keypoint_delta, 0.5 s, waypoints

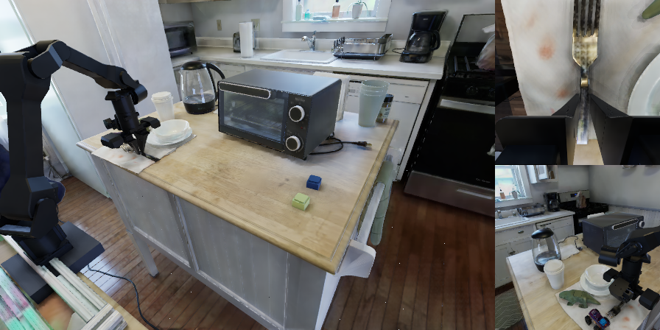R -392 394 718, 0 100 0, 53 0 85, 9. Camera 413, -3 55 84, 100 5 0

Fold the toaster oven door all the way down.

R499499499486499478515499524
